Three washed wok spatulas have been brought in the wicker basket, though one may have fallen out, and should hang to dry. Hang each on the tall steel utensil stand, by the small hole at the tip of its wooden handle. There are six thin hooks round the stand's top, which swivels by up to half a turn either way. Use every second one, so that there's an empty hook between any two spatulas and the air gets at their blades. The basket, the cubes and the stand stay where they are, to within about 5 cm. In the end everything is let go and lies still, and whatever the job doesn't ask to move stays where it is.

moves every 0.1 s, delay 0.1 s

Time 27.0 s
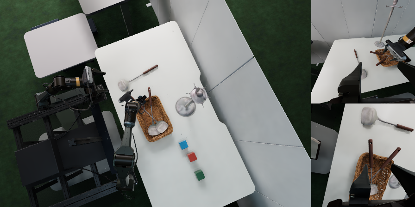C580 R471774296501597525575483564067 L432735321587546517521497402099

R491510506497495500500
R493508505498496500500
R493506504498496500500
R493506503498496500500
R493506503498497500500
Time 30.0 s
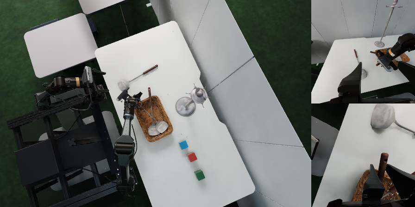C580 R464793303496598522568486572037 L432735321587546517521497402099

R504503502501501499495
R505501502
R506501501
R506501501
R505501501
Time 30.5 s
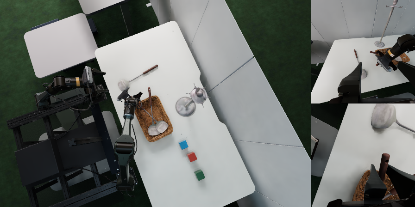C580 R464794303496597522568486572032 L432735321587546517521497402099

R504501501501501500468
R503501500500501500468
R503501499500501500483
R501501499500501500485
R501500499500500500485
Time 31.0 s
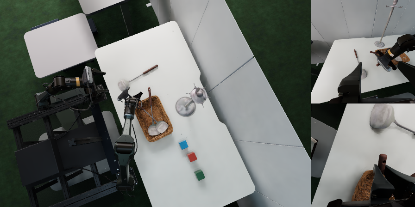C580 R464794304497597523568485572016 L432735321587546517521497402099

R501500499500500500485
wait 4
R499486500500501500490
R498473502
R499455503501504500490
R501438506502505500490
R515432507507511499490
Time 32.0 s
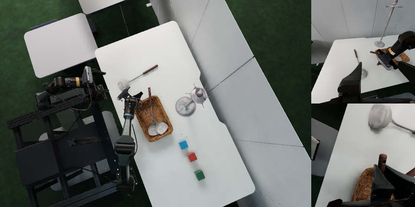C580 R465789304497598521571487570016 L432735321587546517521497402099

R528434507511515498490
R536442504513518497490
R541447502513520497490
R540450500513520497490
R538452499514520498490
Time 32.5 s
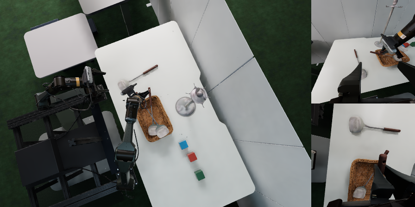C580 R477768305505594532584478550016 L432735321587546517521497402099

R536453497514520498490
R535454496515520499490
R534455494515520499490
R534456492515520499490
R534457490515520499490
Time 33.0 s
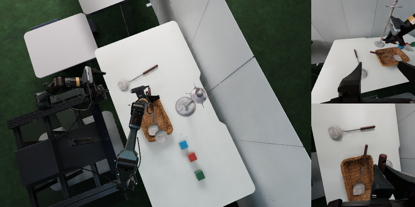C580 R493754302518588543594472519016 L432735321587546517521497402099

R533457489515520499490
R533457488515519499490
R533457487515519499490
R533457485516519499490
R533458484516519499490
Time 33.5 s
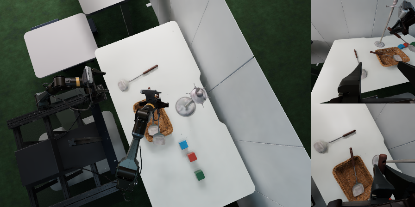C580 R507742297532581550595472486016 L432735321587546517521497402099

R533457482516519499490
R533456481517519499490
R533455479517519499490
R534454478518518499490
R534453476518518498490
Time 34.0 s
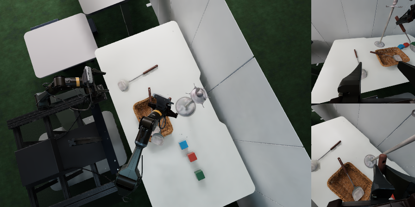C580 R522730288546572552586478454016 L432735321587546517521497402099

R534453475518517497490
R534453474518517497490
R535453473518517497490
R523463482513511497490
R510473492509505496490
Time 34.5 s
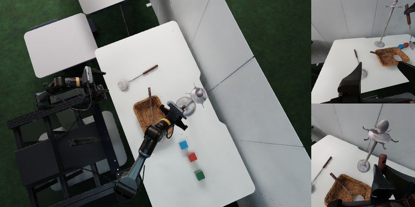C580 R537718277560562551570490430016 L432735321587546517521497402099

R502478500506501496490
R498481502505499496490
R497482502504499497490
R497483502503499497490
R497485502503499497490
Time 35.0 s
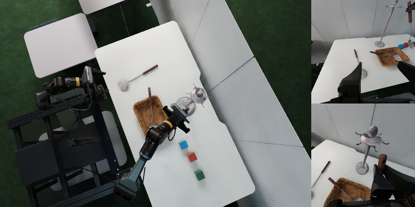C580 R539715276563559551568492427016 L432735321587546517521497402099

R498489502502499498490
R499493502
R500496501
hold
hold
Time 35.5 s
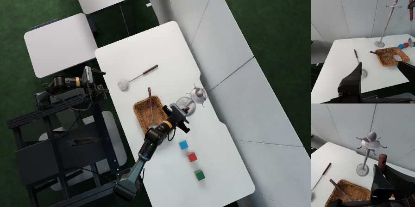C580 R539711276564556553568492427016 L432735321587546517521497402099

R499502500
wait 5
R504506503501499500490
R508510506502499499490
R510512508503499499490
R512513507
R512514506
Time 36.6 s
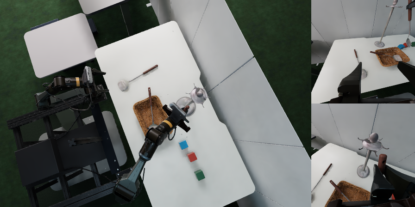C580 R539712278563553556569493428016 L432735321587547517521497402099

R510514506
R509514506
R509513507
R510511507
R509508505
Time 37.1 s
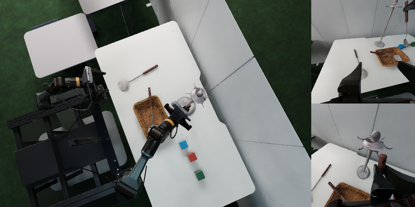C580 R542715280563554556570493429016 L432735321587547517521497402099

R507505503
R506504502
R505503502
R505503502
R505503502
R504503501
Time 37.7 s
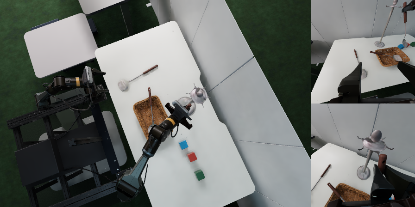C580 R543716281563554556569493428016 L432735321587547517521497402099

R503502500
hold
hold
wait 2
R502501501501501499490
R503502503501502499490
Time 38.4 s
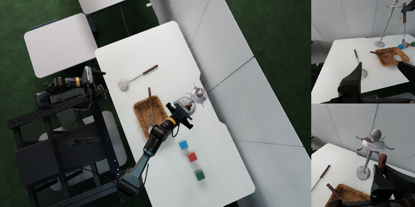C580 R544717281563554556569493428016 L432735321587547517521497402099

R504504503
R503505503
R503504504501501498490
R503502505
R503502505501500498490
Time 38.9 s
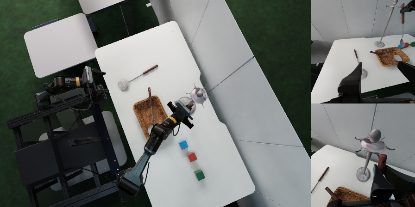C580 R546718282565552555567494426016 L432735321587547517521497402099

R503504505501499498490
R501502504
R500502502
hold
hold
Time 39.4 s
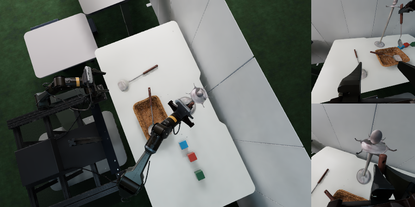C580 R547719284566550556567495426016 L432735321587547517521497402099

hold
hold
hold
hold
hold
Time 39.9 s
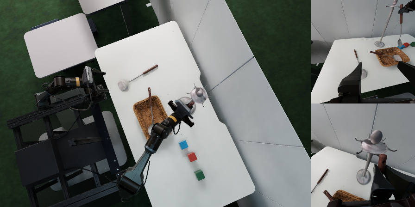C580 R547719284566549556567494426016 L432735321587547517521497402099

hold
hold
R501502501504500496490 L505499504494496503500
R503502504509500493490 L509498508488492505500
R505502507513500490490 L515499512484488507500
R506502508514500489490 L518500515483486507500
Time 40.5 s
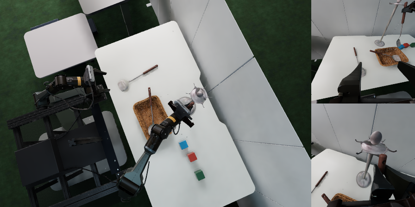C580 R547719285569542559567495426016 L433736322584552516525490404099

R504502506510500493514 L521503518483485507500
R502501503505500497508 L523506519484485507500
R508504499500497502505 L525509517485485508500
R514509496497495505500 L526511515486485508500
R517509496496493506500 L528513512486485508493
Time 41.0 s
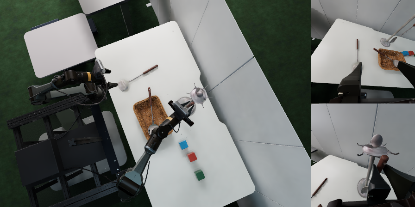C580 R549720286569531565569497428024 L441741328572567518547473416099

R516508498496493505500 L529514511486484508493
R515510499497493504500 L531515507487484509492
R513511500497492504500 L532515504488484509495
R512510501498491504500 L534515499488484509493
R512508502498489504500 L534515497488483508495
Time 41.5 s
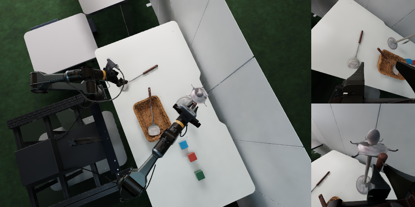C580 R554722285560538570577498436024 L452749331555582517568468434087

R512508503499486503500 L536515493489482508493
R513507503500483503500 L536516491489482508495
R513506505502479501500 L537516488490482508493
R513504505504476500500 L536516487491482508495
R511503506505475500500 L535516485491481508493
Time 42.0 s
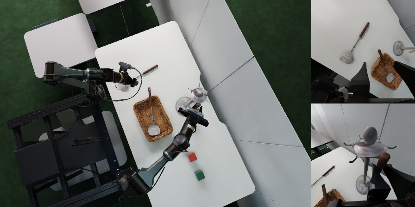C580 R560724286543539581589500454024 L466757328538591515586470459076

R509502507506474499500 L532517485491480509495
R508502508506474500500 L530519484491480510495
R506501508506474500500 L529521483491480510500
R502501505504482501500 L526524482492481510500
R498501502502490502500 L522524483492482509500
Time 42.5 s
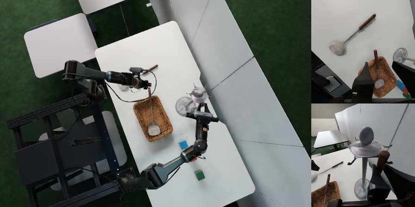C580 R565724288514533593599500485024 L481764323523596513597478487068

R496500501502495502500 L516520486494486508500
R496499502502497502500 L510517489496489507500
R497499501502498502500 L507515491497491506500
R497499501502498502500 L505514492498492505500
R498499501 L504513492499494504500
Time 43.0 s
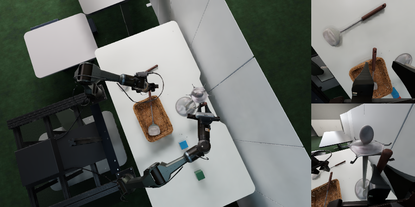C580 R565725288509532594599501490024 L488772319513599510599486506067

R498499501 L503510493499495503500
L502509494499496503500
L503508494499496503500
L503508494499496503500
L502508494499496503500
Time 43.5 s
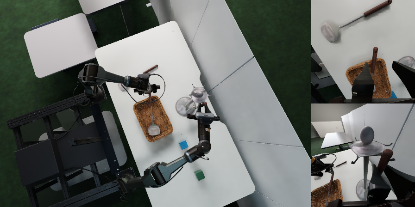C580 R564725288507531595600503491024 L490777318509599510599489512067

L500505495499497503500
L499502495
L498501496
L498501496
L498501496
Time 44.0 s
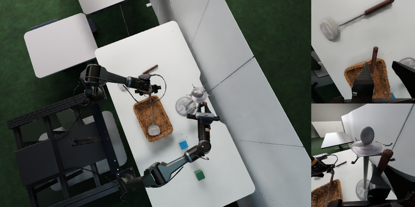C580 R564725288507531595600502491024 L490778317508599510599491514067

L498501496
L498500497
L498500498
hold
hold
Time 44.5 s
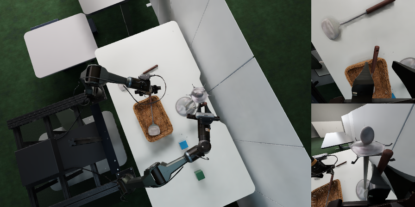C580 R564725288507531595600502491024 L490778316506599509599492515067

hold
hold
L501513500499503498473
L502523499497505496473
L503528499497507495487
L504526500497507494500
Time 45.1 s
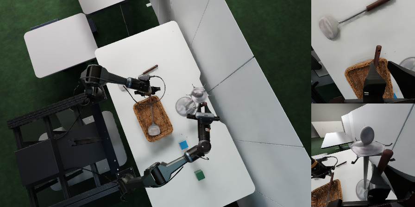C580 R564725288507531595600502491024 L489782315508599507599491513041

L504518502498505496500
L504515503499503497495
L503513503500501498495
L502513503
L502512504
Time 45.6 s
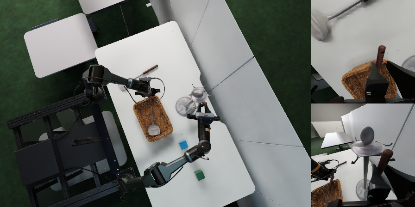C580 R564725288507531595600502491024 L490789315512599505599488508037

L502511504
L501510504
L501509505
L501509505
L501507505500500499495
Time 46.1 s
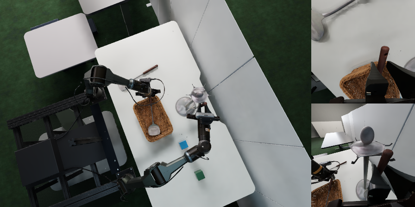C580 R564725288507531595600502491024 L491792314512599504599488508037

L500504504500501499495
L500503504
L500502504
L500502504
L500502504
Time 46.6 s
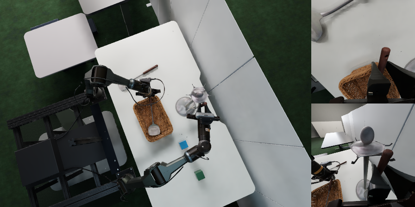C580 R564725288507531595600502491024 L491793315512599504599487509032

L500502503500500500468
L500501502500500500468
L500500501500500500484
L500500500500500500485
L500500500500500500485
L500500500500500500485
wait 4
R498497492 L500490501
R497494484 L500479502
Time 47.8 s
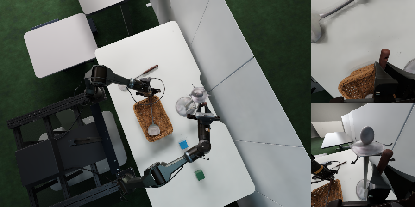C580 R564725288507531595600502491024 L491794315513599504599487508016

R497492474500500500505 L501462504
R498490469500500499505 L503446504
R502492463500503500500 L515436499502509493490
R507495460500507500500 L525433493503519489490
R505497472501506500500 L532437490506527487490
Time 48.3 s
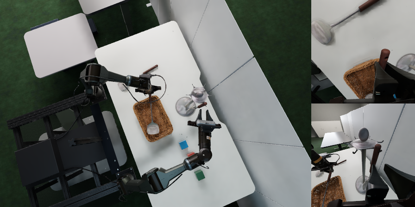C580 R565723277510532594599502488028 L493779317514599505599486503016

R502497486501503499500 L535441487508532486490
R501497495 L534445487510534485490
R499497499 L533446488511534485490
R499497499 L532447489512534485490
R498498499 L531447489512534485490
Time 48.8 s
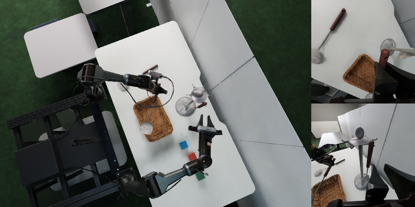C580 R567722272513531594599502485028 L506760313533594504586471458016

R499498500 L529447488513534485490
L527448486514534486490
L525448483514534486490
L524449481514533486490
L522449478514532486490
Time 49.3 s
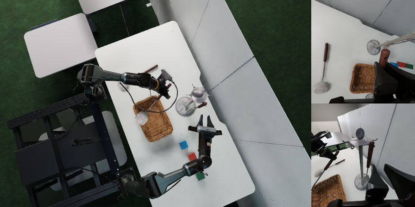C580 R566722272514531594599502485028 L518742310551586501550471418016

L520449476515532485490
L517448473515531484490
L515447471515530484490
L514451471514527484490
L513454472512524484490
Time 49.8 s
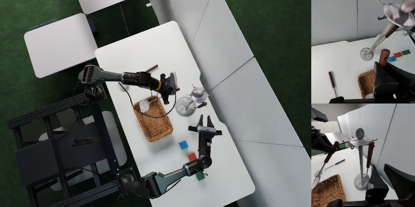C580 R566722272514531594599502485028 L526724303565576493505487401016

L509468480507515489490
L505479487502508493490
L503485492499503495490
L502487493498501496490
L501487494498501496490
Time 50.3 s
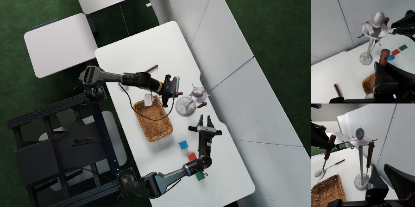C580 R566722272514531594599502485028 L529718298569572489488496401016

L501487494498501496490
L501488495498501496490
L501490496499500497490
L500492498
L499494499
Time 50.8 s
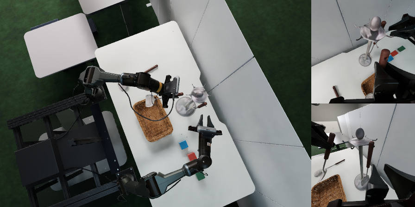C580 R566722272514531594599502485028 L530716296571570487487495401016

L499498501
L499499502
L499500502
hold
hold
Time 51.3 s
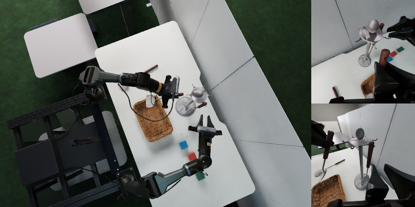C580 R566722272514531594599502485028 L530715296571569487486495401016

hold
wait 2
L504504501498501501490
L508507501497502501490
L510508502496503500490
L512508501496503500490
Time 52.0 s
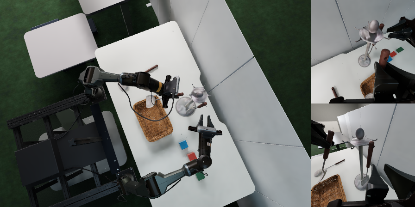C580 R566722272514531594599502485028 L530715296571569485486494401016

L510506500497502500490
L510507500
L510506500
L511506500
L510505500
